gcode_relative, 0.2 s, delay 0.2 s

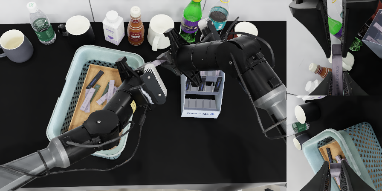R 344 -75 276, 43 51 -75, -59 -47 -66, 13. L 330 -35 261, 81 -46 -37, -57 -46 -68, 12. Camera -5 4 856, 40 -3 -91, -6 -100 1

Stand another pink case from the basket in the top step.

T1 G91 G1 X0.4 Y0.4 Z0.0 A-0.3 B0.0 C0.6 S7.6
T2 G91 G1 X0.0 Y0.0 Z0.0 A0.0 B0.0 C0.0 S37.5
